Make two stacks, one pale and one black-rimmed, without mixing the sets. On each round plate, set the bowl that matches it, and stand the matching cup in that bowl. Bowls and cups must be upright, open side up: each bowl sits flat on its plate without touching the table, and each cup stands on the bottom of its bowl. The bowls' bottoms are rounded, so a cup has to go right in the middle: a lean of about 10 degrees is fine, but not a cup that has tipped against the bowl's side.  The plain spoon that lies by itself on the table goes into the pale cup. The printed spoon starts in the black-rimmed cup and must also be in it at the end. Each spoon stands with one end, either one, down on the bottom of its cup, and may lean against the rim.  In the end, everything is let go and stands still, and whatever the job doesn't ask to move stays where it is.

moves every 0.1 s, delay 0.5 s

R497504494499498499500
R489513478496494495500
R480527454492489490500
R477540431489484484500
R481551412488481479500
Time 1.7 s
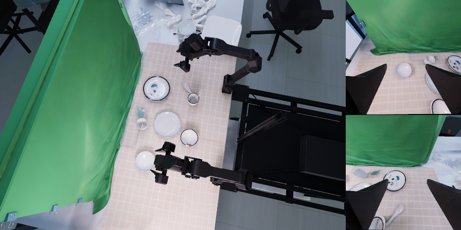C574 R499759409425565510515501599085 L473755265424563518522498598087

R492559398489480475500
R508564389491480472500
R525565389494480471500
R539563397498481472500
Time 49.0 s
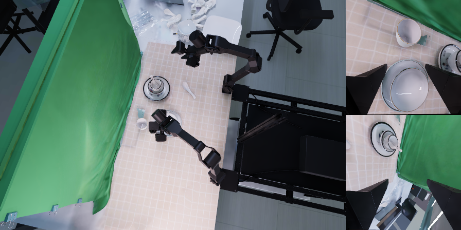C574 R500755411424563517435425489085 L468810324457587523501475597086

L494500500497502501500
hold
hold
hold
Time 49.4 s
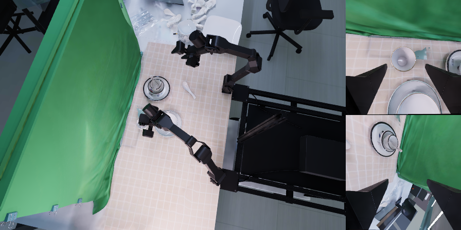C574 R500755411424563517435425489085 L452808327446583515517493598086

hold
L499504500
L497509499
L495513500
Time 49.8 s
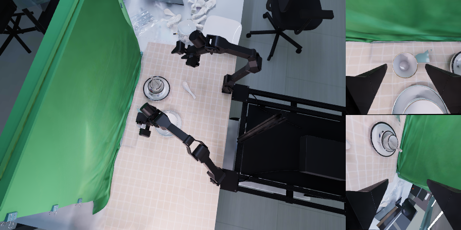C574 R500755411424563517435425489085 L449807327445583513520498598086

L495514500
L494514501
L495511500
L496506500
L496505501
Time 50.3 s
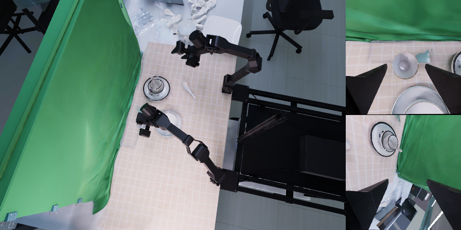C574 R500755411424563517435425489085 L448810327445583513520497598086

L496506502
L497504501
L497503500
hold
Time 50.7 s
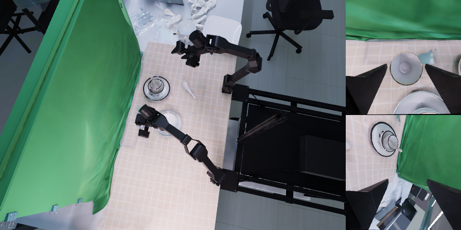C574 R500755411424563517435425489085 L446814327445583513520498598086

hold
L500500500500500500460
L500499500500500501460
L500500500500500500460
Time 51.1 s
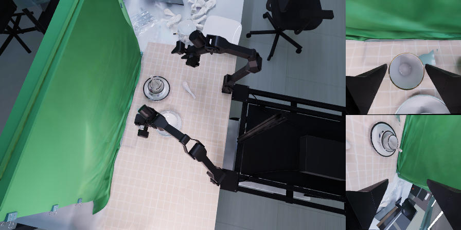C574 R500755411424563517435425489085 L445816327445583513520498598086

L501500500500500500460
L500500500500500500460
L500500500500500500460
L500497500
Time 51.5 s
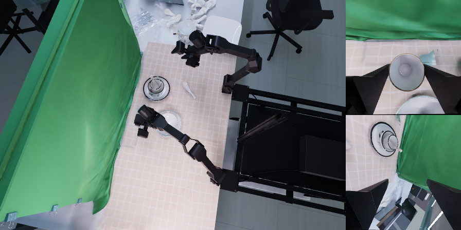C574 R500755411424563517435425489085 L445816327445583513520498598070

L500495500
L500490499
L500485500
L500483500
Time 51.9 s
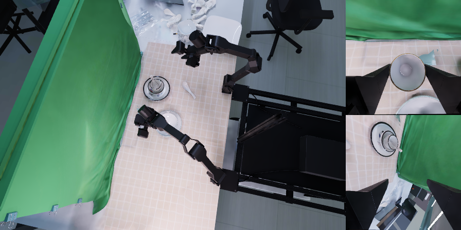C574 R500755411424563517435425489085 L445816327445583513520498598068

L500483500
L500484500
L500484500
L501484500
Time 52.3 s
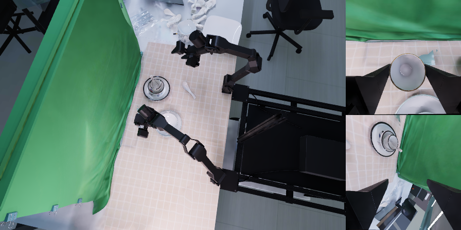C574 R500755411424563517435425489085 L445814327446583513520498598068

L501485500
L500491499
L499497500
L500500500
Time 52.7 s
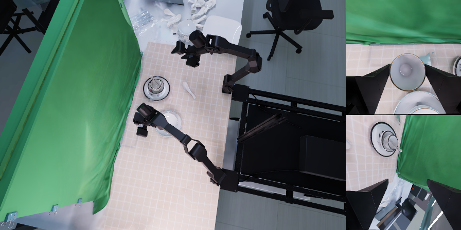C574 R500755411424563517435425489085 L445808327446583513520498598068

hold
hold
hold
hold
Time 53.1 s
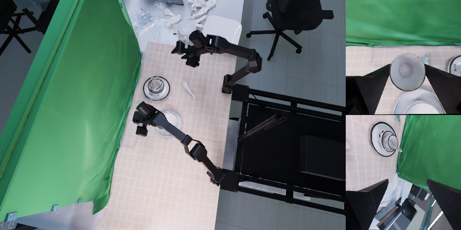C574 R500755411424563517435425489085 L445804327445583513520498598068

L503499500500501500490
L512496502500506500490
L524494504500511499490
L536492506499517499490
L546492506499521499490
L553494503499524499490
L557496500500525500490
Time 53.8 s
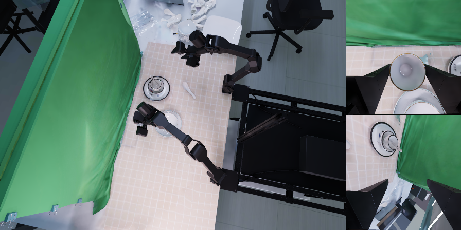C574 R500755411424563517435425489085 L446803327446583514521498598068

L558498498500524500490
L554502496500522500490
L546503494500520501490
L536504494501516501490
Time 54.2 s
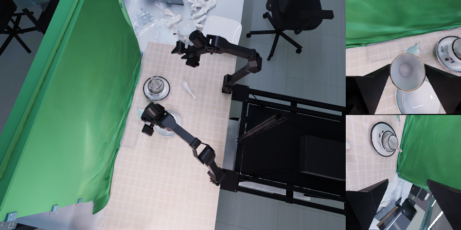C574 R500755411424563517435425489085 L461800329451584526544498590068

L522502496501509501490
L509501499500504500490
hold
hold
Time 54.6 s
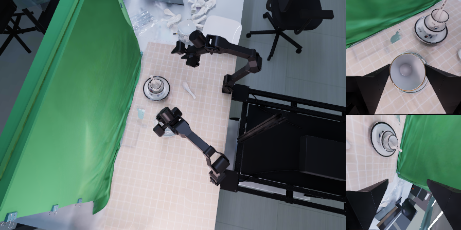C574 R500755411424563517435425489085 L484799328462583540570498571068

hold
hold
hold
L496503504
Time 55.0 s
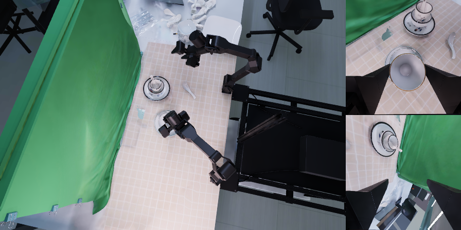C574 R500755411424563517435425489085 L491799327466583545578498562068

L494505509
L492506511
L493505509
L494506508
L494507507
L496509506
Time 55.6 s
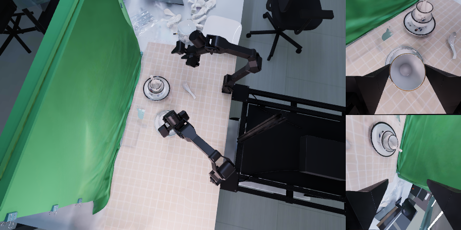C574 R500755411424563517435425489085 L490800328467583545578498562068

L497512504
L499514502
L500515501
L500515501
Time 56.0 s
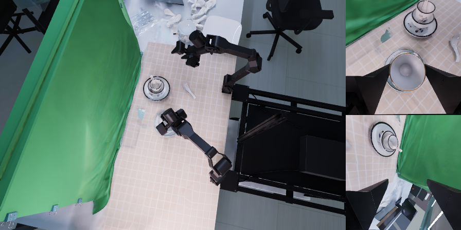C574 R500755411424563517435425489085 L488803331467583545578498562068

L500512500
L500510500
L500508500
L500506500
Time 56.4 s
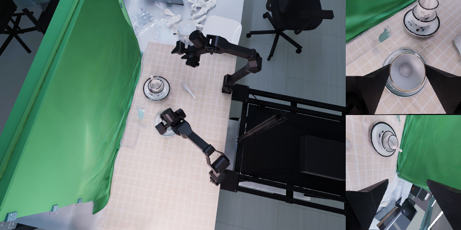C574 R500755411424563517435425489085 L487807333467583545578498562068

L500504500
hold
hold
hold
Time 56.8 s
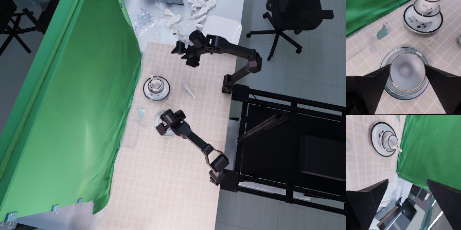C574 R500755411424563517435425489085 L487812333467583545578498562068

L500501500500500500518
L500501500500500500518
L500501500500500500517
hold
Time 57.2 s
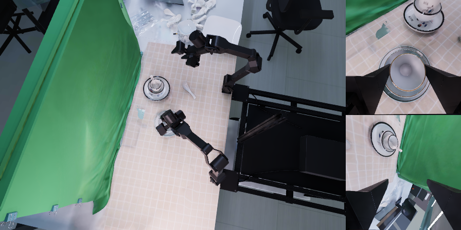C574 R500755411424563517435425489085 L487813333467583545578498562068

hold
hold
hold
hold
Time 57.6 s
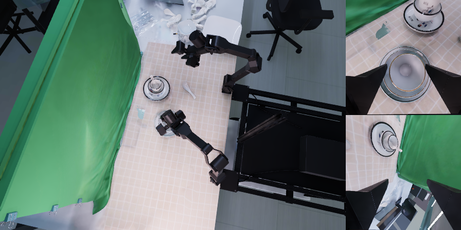C574 R500755411424563517435425489085 L487813333467583545578498562086

L502495497
L504489494
L506487493
L505490493
L504489495
L503487496
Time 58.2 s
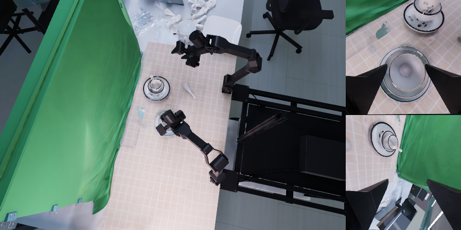C574 R500755411424563517435425489085 L487813333467583545578498562085

L502489498
L501491499
L501490500
L500493500
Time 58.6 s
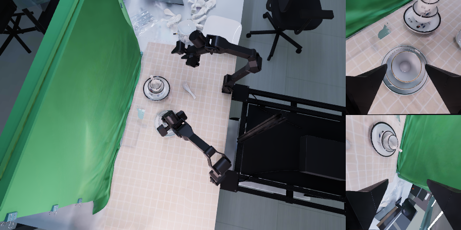C574 R500755411424563517435425489085 L489809330467583545578498562085

L500497500
hold
hold
hold
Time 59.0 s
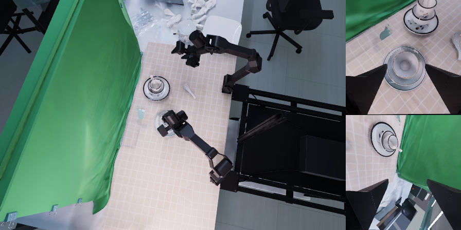C574 R500755411424563517435425489085 L489805329467583545578498562085

hold
L495495495501498501500
L483485481502493502500
L469470462503486504500
L459456441504480505500
L458447424505476507500
L464444410505473508500
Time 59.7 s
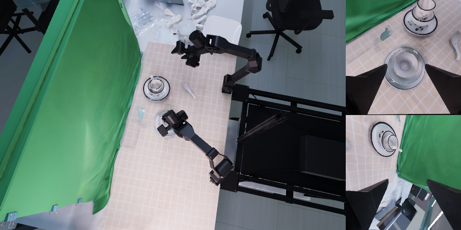C574 R500755411424563517435425489085 L489803329466583545578498562085

L476442403505471509500
L489444404504472509500
L501450411503474509500
L510458425502478508500
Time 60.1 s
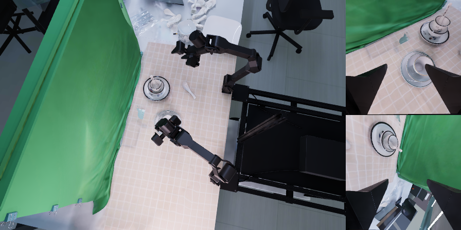C574 R500755411424563517435425489085 L477790312453578541564499577085

L513468444501482506500
L510481467500489504500
L504493487500496501500
L501499497
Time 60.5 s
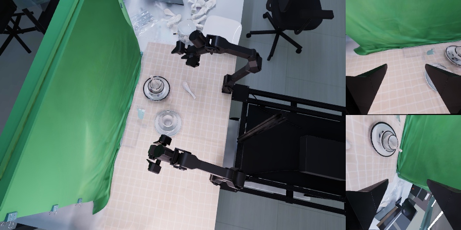C574 R500755411424563517435425489085 L468768274431569522530499595085

hold
hold
hold
R499511494500498496500
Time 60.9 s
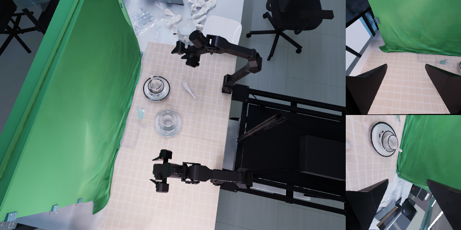C574 R500755411424563517435425489085 L472756254423563507509499600085

R498542478500494487500
R502580457501487476500
R516608441504482466500
R537616437509478462500
R557610445513477462500
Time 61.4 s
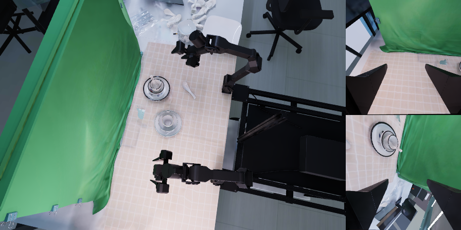C574 R500756411425564517434425489085 L472756254423563507509499600085

R567594461515478466500
R561568478514481474500
R541539491510488484500
R517515498504495493500
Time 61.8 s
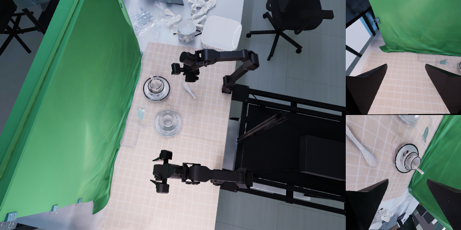C574 R504788393449586507417453472085 L472756254423563507509499600085

R504503500
hold
hold
hold
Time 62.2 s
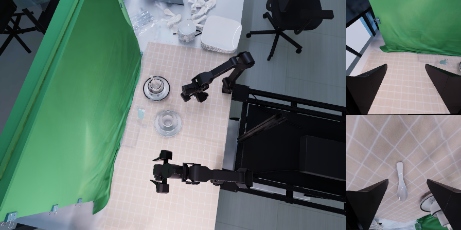C574 R528821379485598516418497443085 L472756254423563507509499600085

hold
hold
R500502501500500500460
R500505501500500500460
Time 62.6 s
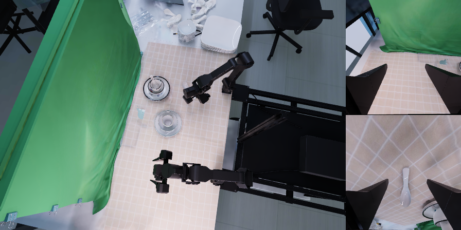C574 R530823379488598518419501441085 L472756254423563507509499600085

R500508503501500500462
R500510504501500500484
R500511503500501500505
R499511502
R499507502
R500506501
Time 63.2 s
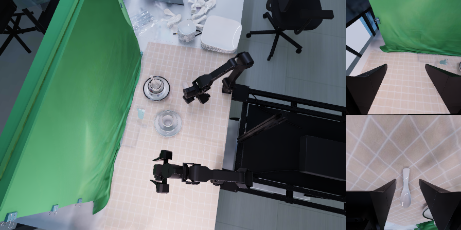C574 R530824379488598518420501441039 L472756254423563507509499600085

R500507501
R500506501
R500504501
R500502500
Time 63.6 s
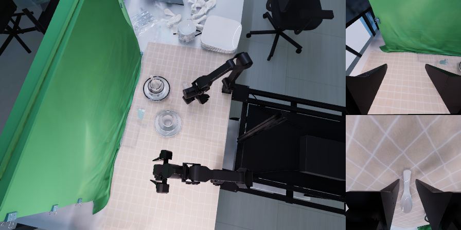C574 R530828380488598518419501441034 L472756254423563507509499600085

hold
R500500500500500500466
R500500500500500500466
R500500500500500500481
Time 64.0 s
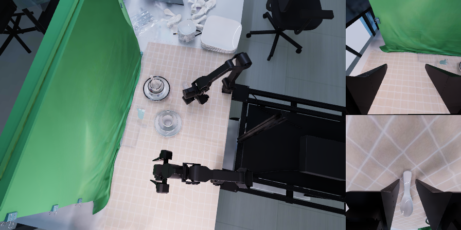C574 R530830381488598519419501441034 L472756254423563507509499600085

R500500500500500500488
R500500500500500500488
R500500501500500500488
R500498500
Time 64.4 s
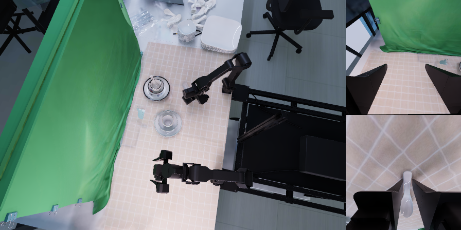C574 R529830381488598519419501441016 L472756254423563507509499600085

R500496500
R500490500
R500486500
R499484500
R499485500
R499491500
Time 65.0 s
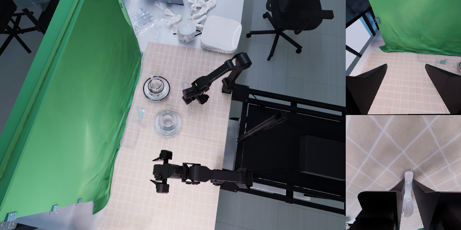C574 R530830381488598519419501441012 L472756254423563507509499600085

R500497500
hold
hold
hold
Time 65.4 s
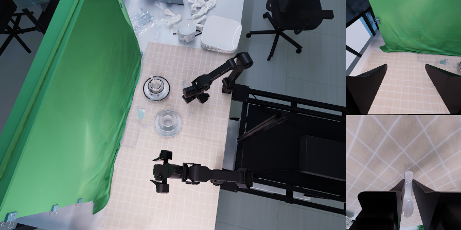C574 R530825381488598519419501441012 L472756254423563507509499600085

hold
R499499499
R495499497499502502490
R490498494497506505490
R486497491495509508490
R481495488494511510490
R478494485492514511490
R474491483490516513490
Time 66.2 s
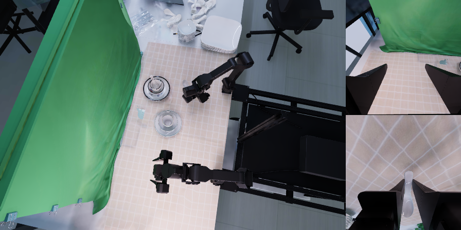C574 R529823381488598518419501441012 L472756254423563507509499600085

R472490480488517513490
R470487477486518514490
R469484475483520515490
R468481474481520515490
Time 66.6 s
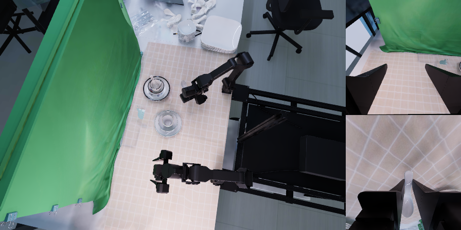C574 R523822377479597514413488452012 L472756254423563507509499600085

R468478473479520514490
R469476471477520513490
R470473470474520513490
R471470470473519512490
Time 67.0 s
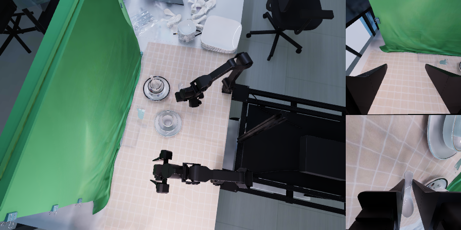C574 R512818368463593504409465479012 L472756254423563507509499600085

R473468470472517511490
R476467470471515510490
R479467471471514509490
R482466473471512507490
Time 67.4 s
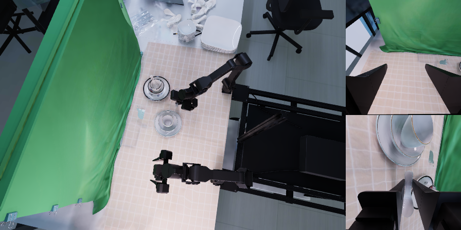C574 R500809357445583490417447518012 L472756254423563507509499600085

R484466475471510506490
R486467478472509505490
R489468479474507504490
R492471480477505503490
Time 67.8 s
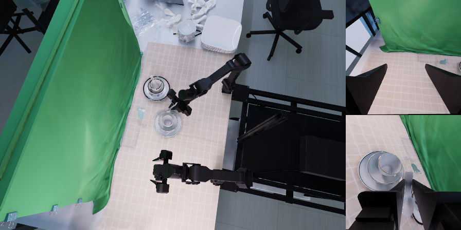C574 R490797345430567475433451556012 L472756254423563507509499600085

R494474483479504502490
R496478486482503502490
R497482489486502501490
R498487493489501501490
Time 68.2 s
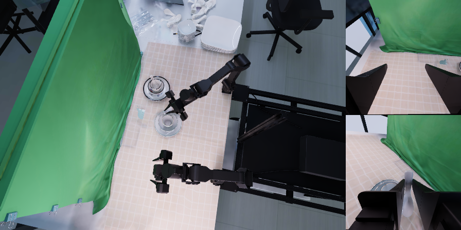C574 R484784335421549463446474580012 L472756254423563507509499600085

R498492496493501501490
R499498498
hold
hold
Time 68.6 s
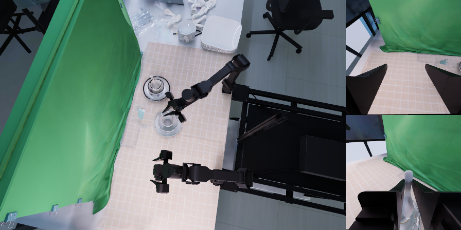C574 R482774329418536456451496587012 L472756254423563507509499600085

hold
hold
hold
hold
